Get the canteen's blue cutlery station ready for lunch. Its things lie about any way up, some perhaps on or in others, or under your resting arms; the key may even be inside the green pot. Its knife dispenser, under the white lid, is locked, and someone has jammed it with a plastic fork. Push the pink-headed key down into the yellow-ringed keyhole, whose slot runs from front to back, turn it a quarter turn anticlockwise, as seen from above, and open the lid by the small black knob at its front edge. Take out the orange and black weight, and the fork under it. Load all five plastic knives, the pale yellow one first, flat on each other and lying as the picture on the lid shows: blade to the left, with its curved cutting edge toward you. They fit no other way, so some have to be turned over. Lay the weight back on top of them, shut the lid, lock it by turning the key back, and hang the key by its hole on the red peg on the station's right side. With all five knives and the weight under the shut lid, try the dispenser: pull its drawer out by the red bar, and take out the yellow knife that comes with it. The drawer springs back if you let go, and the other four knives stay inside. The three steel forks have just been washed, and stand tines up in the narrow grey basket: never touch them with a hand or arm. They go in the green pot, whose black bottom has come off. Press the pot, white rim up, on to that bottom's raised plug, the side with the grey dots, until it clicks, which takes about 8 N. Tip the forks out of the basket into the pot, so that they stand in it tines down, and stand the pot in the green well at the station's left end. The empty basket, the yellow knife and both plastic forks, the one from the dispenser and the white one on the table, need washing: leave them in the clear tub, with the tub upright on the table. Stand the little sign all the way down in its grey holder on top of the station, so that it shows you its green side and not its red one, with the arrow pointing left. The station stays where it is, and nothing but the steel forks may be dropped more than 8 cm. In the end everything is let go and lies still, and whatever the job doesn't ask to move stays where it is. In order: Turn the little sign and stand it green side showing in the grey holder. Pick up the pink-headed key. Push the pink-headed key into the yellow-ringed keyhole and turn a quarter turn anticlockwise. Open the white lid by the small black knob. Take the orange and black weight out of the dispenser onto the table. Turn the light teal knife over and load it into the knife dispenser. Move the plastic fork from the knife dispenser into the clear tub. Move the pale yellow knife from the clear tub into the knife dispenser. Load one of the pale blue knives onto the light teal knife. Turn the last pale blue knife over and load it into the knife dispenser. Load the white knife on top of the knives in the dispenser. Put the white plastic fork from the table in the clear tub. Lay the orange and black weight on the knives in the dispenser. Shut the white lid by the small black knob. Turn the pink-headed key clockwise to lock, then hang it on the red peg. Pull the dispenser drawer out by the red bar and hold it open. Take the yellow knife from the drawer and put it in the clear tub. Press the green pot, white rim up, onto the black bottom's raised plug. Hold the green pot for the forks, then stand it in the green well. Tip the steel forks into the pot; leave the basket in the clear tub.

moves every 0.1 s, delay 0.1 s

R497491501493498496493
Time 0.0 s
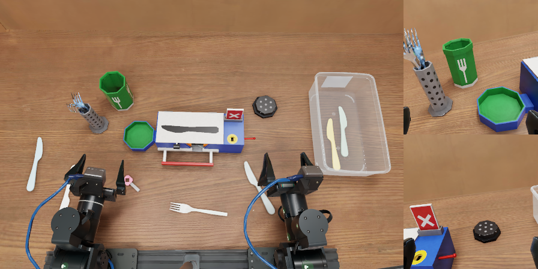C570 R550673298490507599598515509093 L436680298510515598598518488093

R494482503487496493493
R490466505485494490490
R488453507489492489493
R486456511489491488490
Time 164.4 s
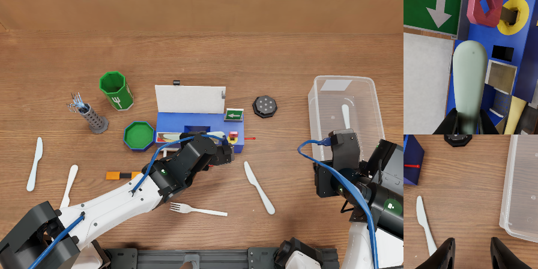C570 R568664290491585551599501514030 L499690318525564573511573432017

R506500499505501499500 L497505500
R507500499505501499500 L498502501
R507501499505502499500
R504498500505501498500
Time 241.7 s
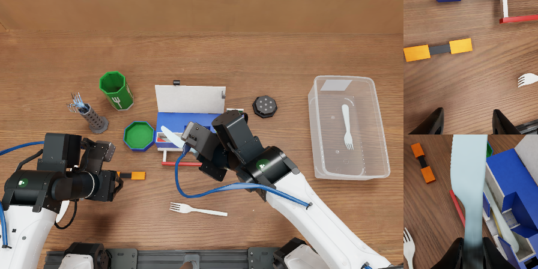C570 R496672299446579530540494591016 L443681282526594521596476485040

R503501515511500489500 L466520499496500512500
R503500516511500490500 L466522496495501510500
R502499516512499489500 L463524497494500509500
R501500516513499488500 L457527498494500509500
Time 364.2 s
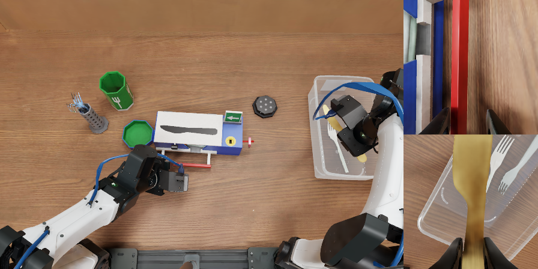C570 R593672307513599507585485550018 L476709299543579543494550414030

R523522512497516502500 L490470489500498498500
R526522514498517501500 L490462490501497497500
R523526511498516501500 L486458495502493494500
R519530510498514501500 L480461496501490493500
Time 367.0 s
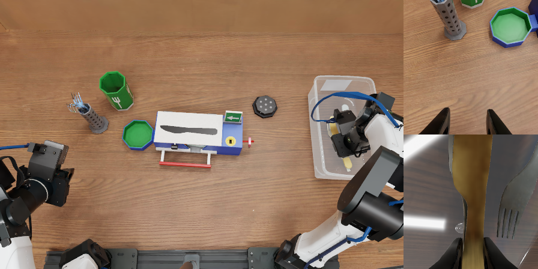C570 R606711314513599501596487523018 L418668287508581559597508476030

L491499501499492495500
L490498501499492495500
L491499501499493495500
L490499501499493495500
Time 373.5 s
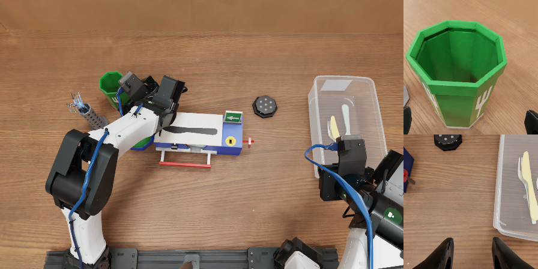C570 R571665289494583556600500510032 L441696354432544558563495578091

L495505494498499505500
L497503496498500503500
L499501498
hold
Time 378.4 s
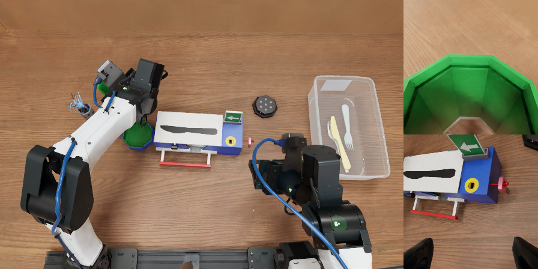C570 R533668292457571555589544512064 L435684351440559554562491578075

R464503505496509519509 L521473484509500478490
R465503505496509519500 L519473485509500479490
R465504504495509519509 L517477481507500479490
R464504505495509518509 L516484476504501480490
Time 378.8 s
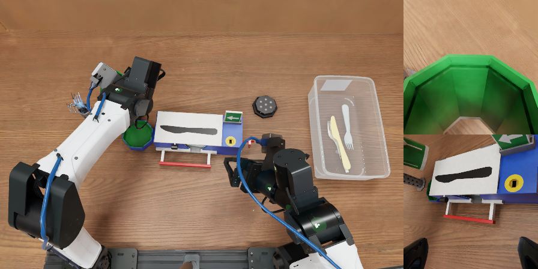C570 R519669293444562555579561511075 L440678348452567557557474578075

R466505506494508517500 L515489476503501480490
R467506507494509517509 L513491476503501480490
R466508507494508517509 L512491475503501480490
R467508506494508516500 L511492475502501481490
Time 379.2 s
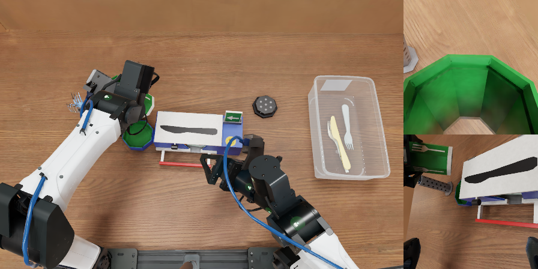C570 R506669294435552556567574509085 L443676343463572559552464577075

R467507507494508516500 L509492476502501480490
R465507508494508516500 L506493476502500479490
R467509508494507515500 L505494477502500480490
R468510508494507514500 L507493477503501480490
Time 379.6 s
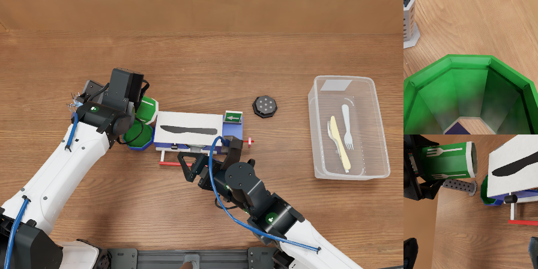C570 R490670295427538556549587505089 L446675336479578559544453577075

R466510508495507515500 L508494477503501479490
R467509508495506514500 L507494477502501480490
R467511507494506514500 L507494478502501480490
R466510508495506515500 L507496478502501479490
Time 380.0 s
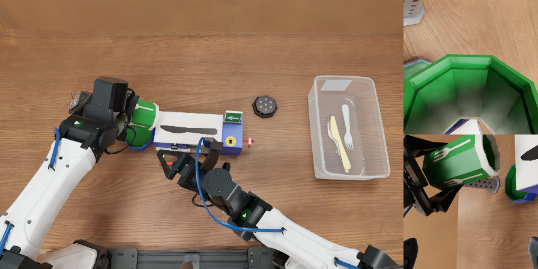C570 R477671296422526557533594502089 L447675330493579561534445576075

R466508508496506514500 L507497478502501480490
R467508514496506511500 L506498475502502477490
R465500520498506511500 L506499472502502474490
R475491519500505509500 L504501469502503472490
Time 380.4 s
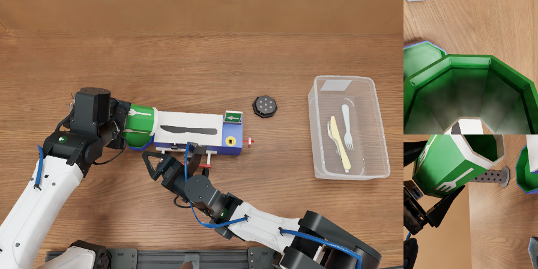C570 R466677296420519558521598497089 L446675324507578562522438575075

R486489513500504506500 L504502469502504471490
R494488509501503504500 L503505470502505472490
R494487508502502504500 L504506473502505474490
R494488507502502504500 L507505476502506477490
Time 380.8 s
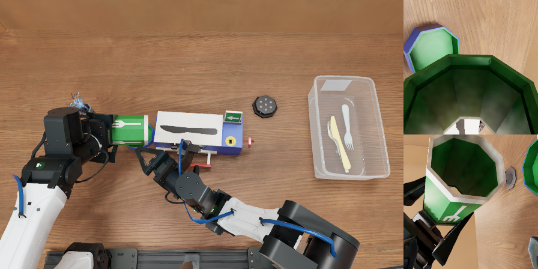C570 R462678299421517559518598495089 L442677317524573564503433574075

R494488507502502503500 L508503480502506481490
R495491506501501502500 L508501483503506484490
R497496503 L507500486503506487490
R499500502 L507500487503506489490
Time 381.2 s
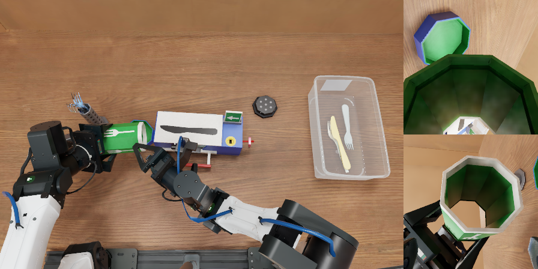C570 R461674300421514560515599497089 L440680312536568564492434574075

R500502501 L506499488504506490490
L506499488504506491490
L505499488504505491490
L507499490504505493490
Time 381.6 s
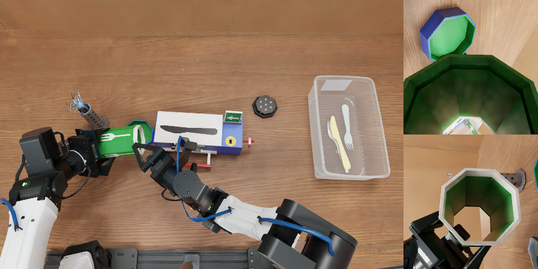C570 R461675300421514560515599497089 L439681310542564564486434574075

L508497491504505495490
L509496493504505496490
L508496494504505497490
L508497494503504498490
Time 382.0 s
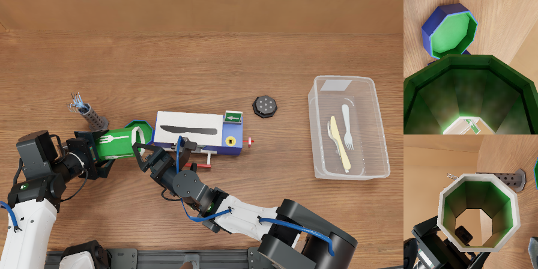C570 R461675300421514560515599497089 L439681309545562565485434574075

L507497494503504498490
L506497496502503498490
L504498497501502499490
L502500498
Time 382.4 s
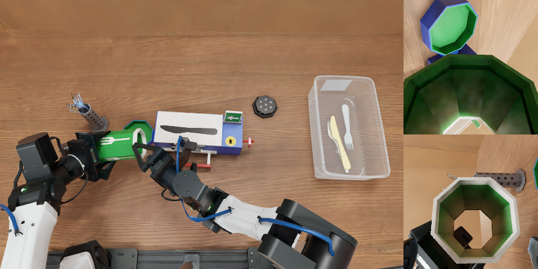C570 R461675300421514560515599496089 L440681308547560565486433573075

hold
hold
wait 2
R493502505
R488503509
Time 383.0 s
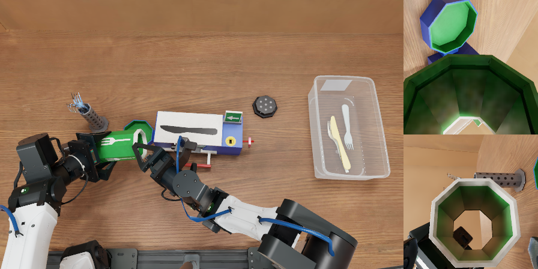C570 R460675300421514560515599496089 L441680308548559565486432572075

R486504510500501500500
R490502508
R492501507
R493500506
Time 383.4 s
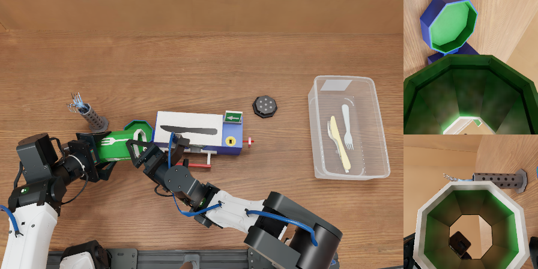C570 R456676303422515560516599496089 L441680308548559565486432572075

R494500506
R494500506
R494501506
R494501507
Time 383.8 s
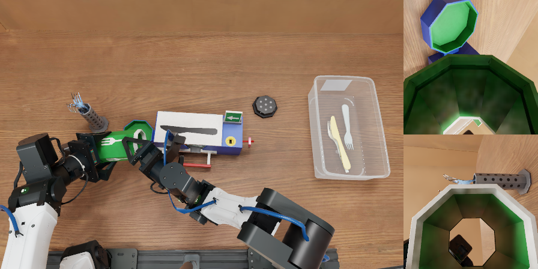C570 R454676305421514560515599496089 L441681307548559565486433573075

R497501505
R500500503
R501501502
R501501502
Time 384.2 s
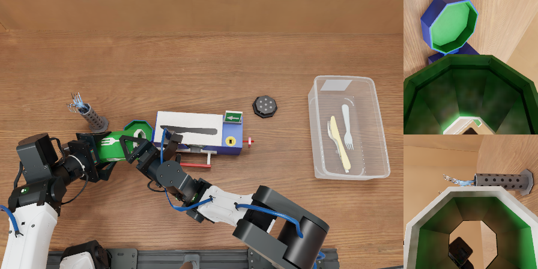C570 R452677306421514560515599496089 L441681307548560565486433573075

R501501502
R501500502
R501500502
hold
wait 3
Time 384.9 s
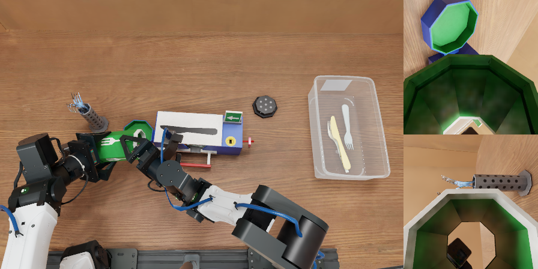C570 R452677306422515560515599496089 L441681308548560565486433573075

hold
R501499500500500500460
R501499500500500500460
R501499500500500500460
R501499500500500500460
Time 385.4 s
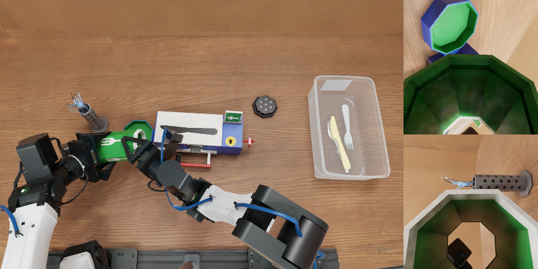C570 R452677306422514560515599496072 L441681307548560565486433573075

R500499500500500500460
hold
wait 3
L500500500500500500518
L500500500500500500518
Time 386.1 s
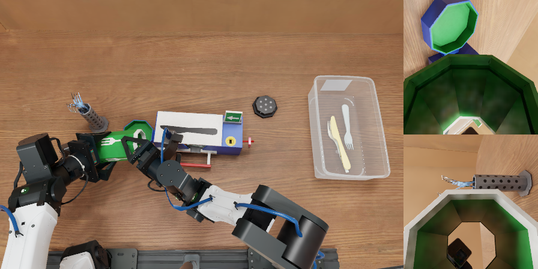C570 R452677306422515560515599496072 L441681307548560565486433573076

L500500500500500500516
R500497500
R500497499
R500497499
R500497499 L493491491
R500497500 L485483481
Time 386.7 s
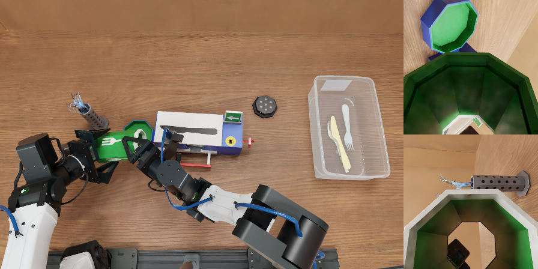C570 R452678306422515561516599496072 L441681307548560564486434574092

R508492511 L482473484505502503500
R520487526501502499490 L483470490509506507500
R527481534 L486472493510508510500
R516476521503499501490 L489477498510507509500
